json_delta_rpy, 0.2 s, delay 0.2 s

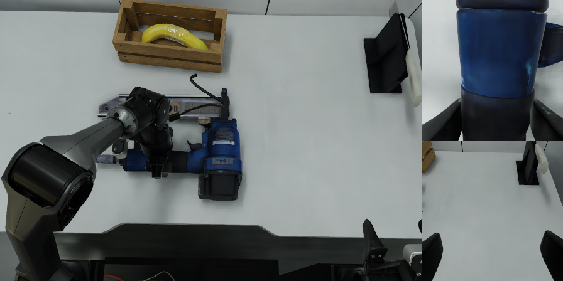R 100 -298 254, 86 3 -51, 5 -100 2, 87. L 262 127 36, -23 -3 -97, 97 3 -23, 58. Camera 35 17 920, 30 0 -95, 2 -100 1

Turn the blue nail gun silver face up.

{"right": {"position": {"x": 22.2, "y": 13.1, "z": 22.2}, "rotation": {"roll": -3.0, "pitch": 4.6, "yaw": 6.7}, "grip": 0.71}, "left": {"position": {"x": 1.0, "y": -0.9, "z": 0.8}, "rotation": {"roll": 0.0, "pitch": -0.4, "yaw": -0.1}, "grip": 0.76}}
